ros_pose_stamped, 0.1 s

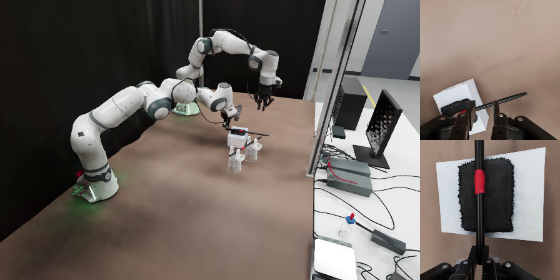R 432 195 101, -2 32 -95, 4 -95 -32, 11. L 634 264 248, -6 5 -100, 95 -32 -8, 27. Camera 838 -1166 854, -31 80 -52, 93 37 0
right_pose: {position: {x: 0.4317, y: 0.1953, z: 0.1006}, orientation: {x: -0.987, y: -0.019, z: 0.007, w: 0.162}}
right_gripper: {position: 0.0109}
left_pose: {position: {x: 0.6339, y: 0.2643, z: 0.2479}, orientation: {x: -0.811, y: -0.583, z: 0.011, w: 0.040}}
left_gripper: {position: 0.0270}

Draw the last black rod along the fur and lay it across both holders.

right_pose: {position: {x: 0.4189, y: 0.1935, z: 0.0989}, orientation: {x: -0.987, y: -0.019, z: 0.014, w: 0.158}}
right_gripper: {position: 0.0000}
left_pose: {position: {x: 0.6340, y: 0.2644, z: 0.2479}, orientation: {x: -0.811, y: -0.583, z: 0.010, w: 0.040}}
left_gripper: {position: 0.0269}
